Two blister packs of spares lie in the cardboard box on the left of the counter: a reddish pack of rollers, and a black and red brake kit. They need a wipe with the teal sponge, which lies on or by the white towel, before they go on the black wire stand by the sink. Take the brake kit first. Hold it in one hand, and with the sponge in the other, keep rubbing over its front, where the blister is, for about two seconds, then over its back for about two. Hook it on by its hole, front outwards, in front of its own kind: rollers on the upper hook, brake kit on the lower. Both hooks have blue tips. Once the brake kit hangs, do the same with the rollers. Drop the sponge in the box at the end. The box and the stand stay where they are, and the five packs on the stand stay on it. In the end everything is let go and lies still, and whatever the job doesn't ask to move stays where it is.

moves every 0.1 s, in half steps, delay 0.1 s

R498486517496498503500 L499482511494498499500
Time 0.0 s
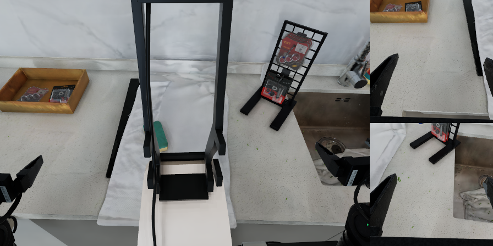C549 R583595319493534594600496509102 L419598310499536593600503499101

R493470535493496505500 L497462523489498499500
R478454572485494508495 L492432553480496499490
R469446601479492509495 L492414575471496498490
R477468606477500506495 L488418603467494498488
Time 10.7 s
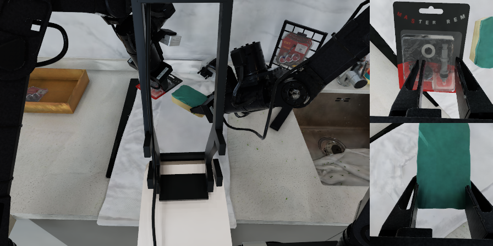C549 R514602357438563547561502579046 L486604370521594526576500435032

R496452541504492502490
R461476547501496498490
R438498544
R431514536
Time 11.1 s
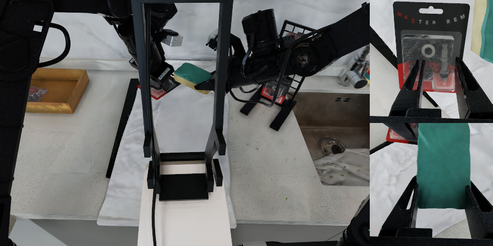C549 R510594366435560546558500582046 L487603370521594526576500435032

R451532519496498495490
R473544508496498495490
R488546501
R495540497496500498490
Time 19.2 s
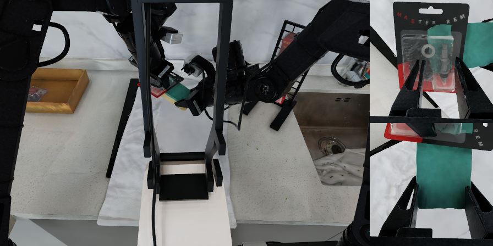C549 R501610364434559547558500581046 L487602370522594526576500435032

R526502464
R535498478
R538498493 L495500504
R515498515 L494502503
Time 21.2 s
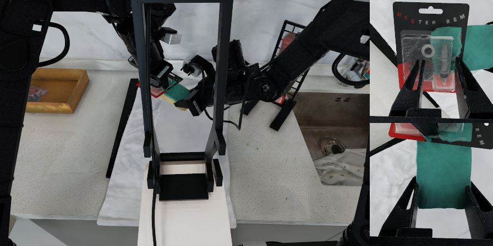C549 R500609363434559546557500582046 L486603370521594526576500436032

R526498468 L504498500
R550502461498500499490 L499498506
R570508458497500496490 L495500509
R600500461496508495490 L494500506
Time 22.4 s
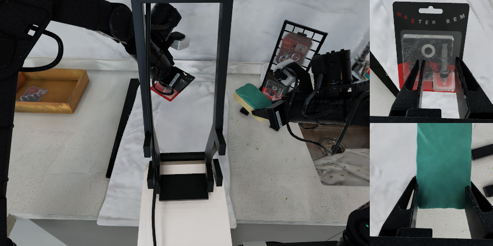C549 R556602348462566565587501550046 L499606372536581546578501437032

R637502446497562494490 L612536494560498451490
R621504447499558493490 L622538493568496445490
R608506451499556493490 L632548491572496441490
R575508461498542495490 L629548487571496443490
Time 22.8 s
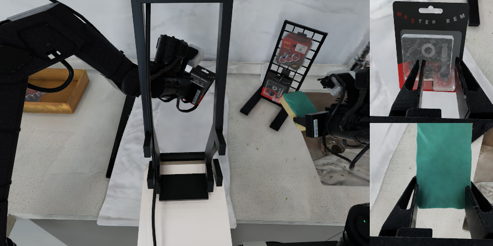C549 R579602340490567574599499514046 L515610374552551569580501439032

R552510471497530496490 L626544485571496443490
R528512481495516497490 L602538482558496451490
R515514485495508497490 L577534480543498462490
R506514489494504499490 L542524484522500480490
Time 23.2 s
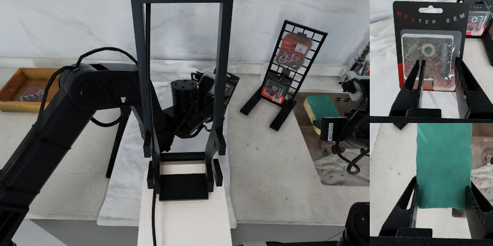C549 R585601338501565576600497502046 L533617373559511580581499441032

R506516489494502499490 L514504496508500493490
R506516489492502498490 L503480504505498496490
R506516489492504498490 L501484503
R502512492 L502488501
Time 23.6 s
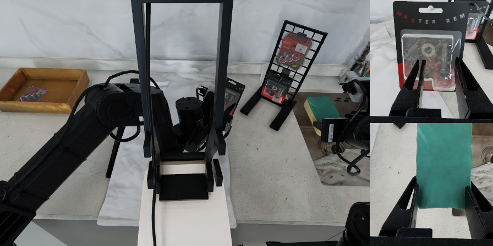C549 R585602337501566575600497501046 L534619372559508581581499441032

R500506496 L503490499
R501504498 L503492499
L503494499
hold
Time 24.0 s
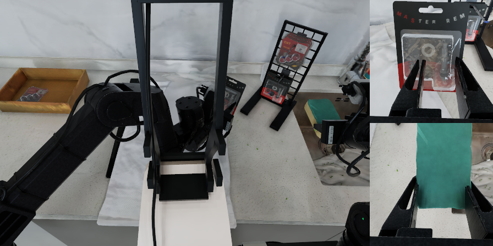C549 R585603336502567574600497500046 L534617372559507581581499441032

hold
hold
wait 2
L519508494
L536516488500502500490
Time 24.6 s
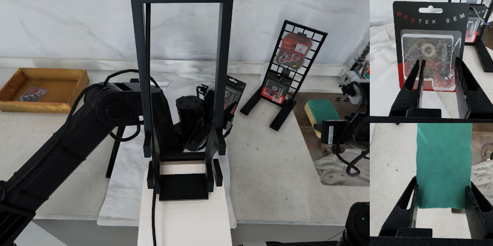C549 R585603336502567574600497500046 L535616373558506581581499442032

L557528478499506502490
L565538476498506504490
L561532478
L554526484500504500490
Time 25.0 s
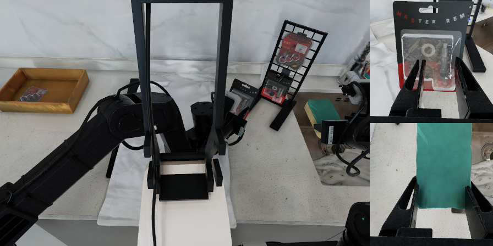C549 R585603336502567574600497500046 L546621369560507579580499439032

L545520488
L534518491
L522514493
L517512498499502502490
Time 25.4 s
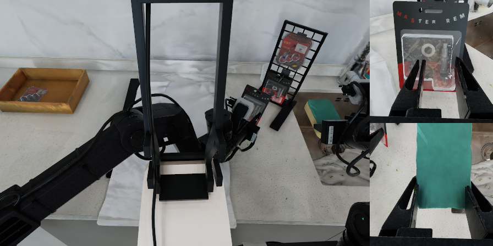C549 R585603336502567574600497500046 L554624367562507579579499438032

L517512502
L517510502
L514512499
L513512500
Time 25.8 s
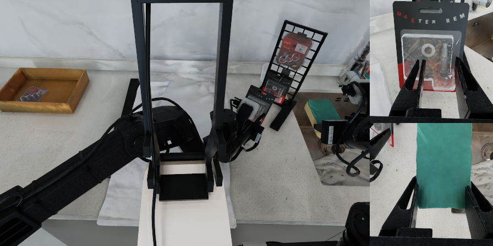C549 R585603336502567574600497500046 L556624368562507578579499438032

L512512502
L513510505
L512510504
L506508501
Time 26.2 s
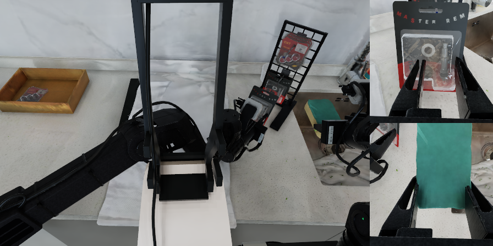C549 R585603336502567574600497500046 L559625369562507578578499438032

L501508498
L499508497
L501508498
L501508498
L501506498
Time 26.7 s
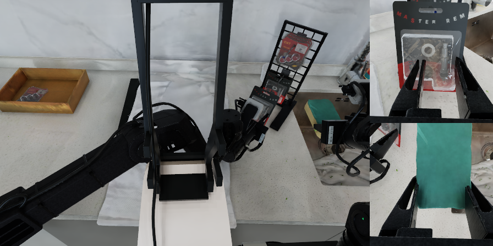C549 R585603336502567574600497500046 L559626369562507578578500438032

L501504498
hold
hold
L503500504
L505502507
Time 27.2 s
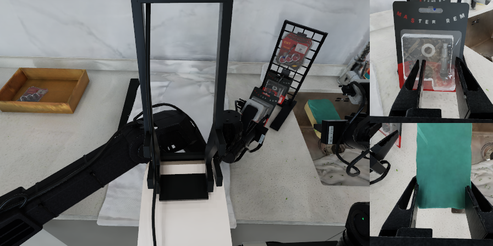C549 R585603336502567574600497500046 L559626369562507578578500438032

L509504509
L510506512
L509506514
L509504514
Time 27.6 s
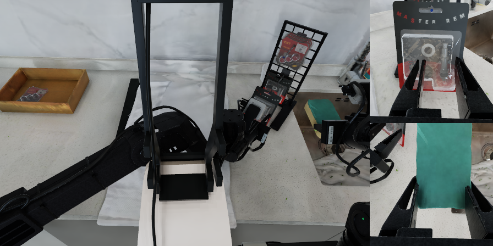C549 R585603336502567574600497500046 L562627370562508578578500438032

L502502513
L502504513
L504506514
L504504514
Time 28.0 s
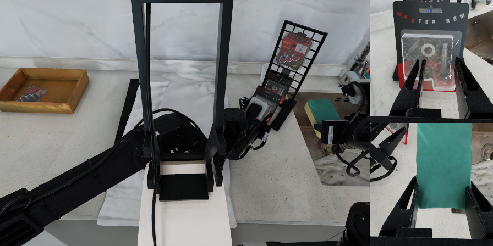C549 R585603336502567574600497500046 L563627372562507578578500438032

L503502515
L505502516
L504502514
L504502514
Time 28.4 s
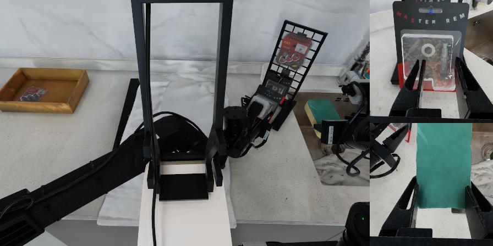C549 R585603336502567574600497500046 L564628374562508578578500438032

L506500514501500498490
L503500515
L503500515
L505500516
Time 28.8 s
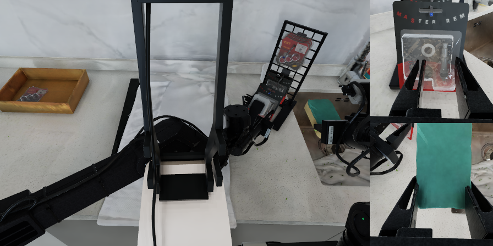C549 R585603336502567574600497500046 L565628376562507578578500438032

L504500514
L504500514
L505500516501500498490
L504500514
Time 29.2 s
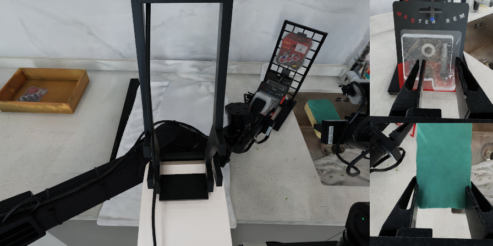C549 R585603336502567574600497500046 L567628378562507578578500438032

L500500509
L497500505
L497498505
L498500504
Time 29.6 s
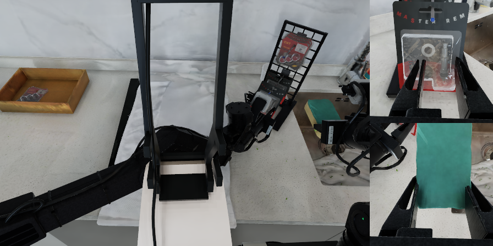C549 R585603336502567574600497500046 L567628379562507578578500438032

L498500504
L498500504
hold
hold
hold
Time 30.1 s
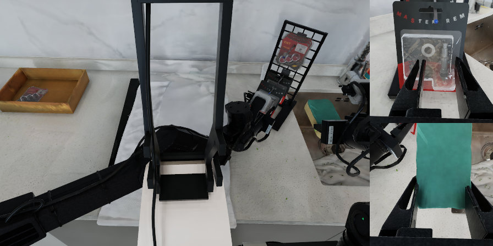C549 R585603336502567574600497500046 L567628379562506578578500438032

hold
L500500500500500500516
L500500500500500500516
L500500500500500500513
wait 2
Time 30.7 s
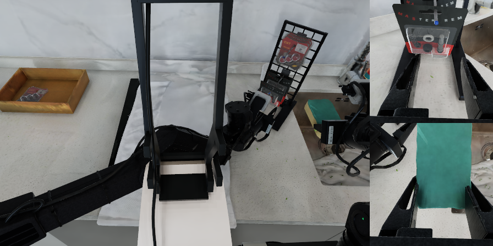C549 R585603336502567574600497500046 L567628379562506578578500438046

hold
hold
L486496484
L473492465
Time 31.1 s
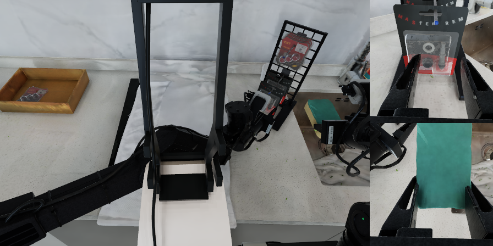C549 R585603336502567574600497500046 L566628379562505578578500438046

L453484443
L441480428
L420472437492500507500
L402468454484498512500
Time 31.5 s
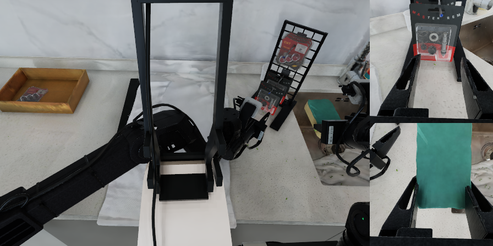C549 R585603336502567574600497500046 L555625368562508578579499438046

L377448480478496516500
L364438495473494517500
L352438505472492519505
L352440505473494522505
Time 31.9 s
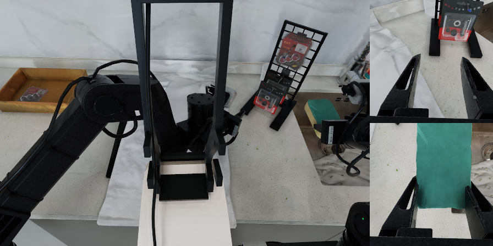C549 R585603336502567574600497500046 L531614365557527577581497441048

L350452506474494520500
L350456509474494518500
L346470513475494516500
L346474517478494516500
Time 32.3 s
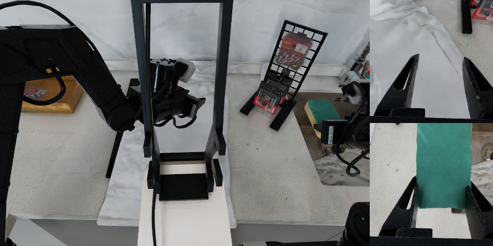C549 R585603336502567574600497500046 L502607367551549571583496444050

L344486521481492515500
L345492524482492513500
L344502525482492513500
L344508528484492514500
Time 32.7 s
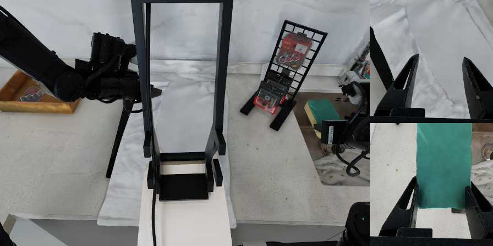C549 R585603336502567574600497500046 L472606370544563564585496447050

L345510531484492512500
L344510533485492510500
L343510534486492513500
L343512534486490513500
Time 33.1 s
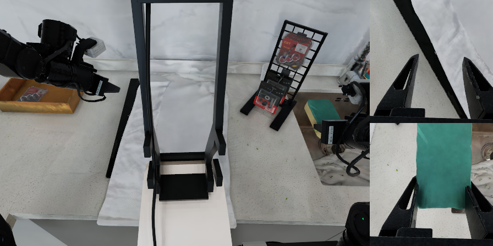C549 R585603336502567574600497500046 L443608376537573557586497449050

L345514535484490512500
L344520533483492511500
L344518533483492511500
L344518533483492511500
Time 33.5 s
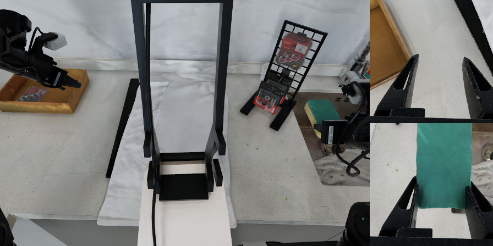C549 R585603336502567574600497500046 L418611381531580551587498451050

L346520533485492510500
L348522534485492510500
L356538536485494510500
L365554541486494509500
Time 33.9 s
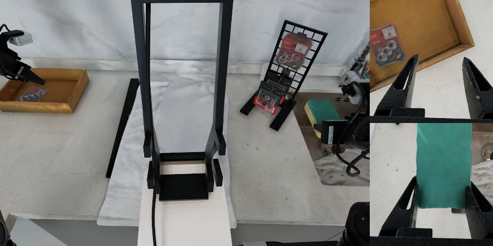C549 R585603336502567574600497500046 L385615388522588542589500455050

L397570536488496505500
L421576533493498505500
L451556524495500504500
L468538517
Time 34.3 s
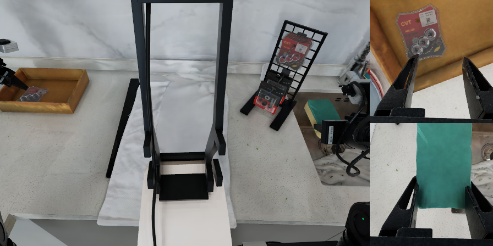C549 R585603336502567574600497500046 L369629394519591537590499456050

L485516508
L492504502
hold
hold
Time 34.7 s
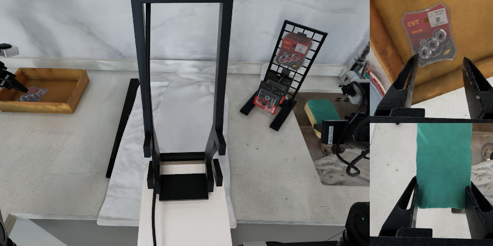C549 R585603336502567574600497500046 L367630395518591537590500456050

hold
hold
L498506499498500504500
L498512504
L502512505498502504500
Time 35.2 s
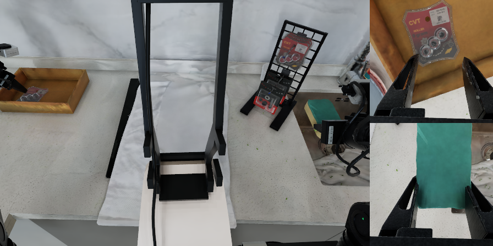C549 R585603336502567574600497500046 L366631395517592536590501457050

L502516505498504504500
L503518506500504504500
L503516504
L504516502498502504500
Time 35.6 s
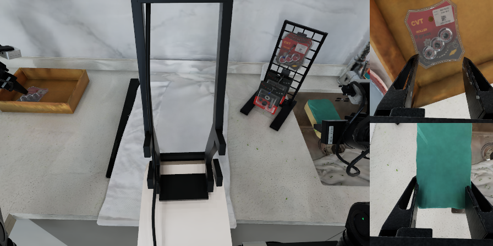C549 R585603336502567574600497500046 L366634395515592536589503455050

L502512505499504506500
L503512506
L503514506498504504500
L503520504
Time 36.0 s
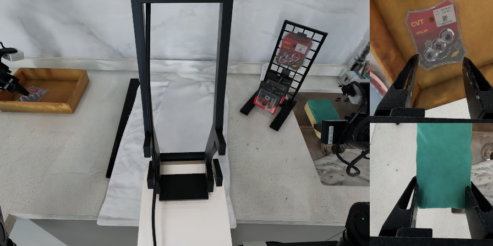C549 R585603336502567574600497500046 L365635396512593535588506454050

L504518505499502502500
L504516505500502504500
L504516505499504506500
L504510505
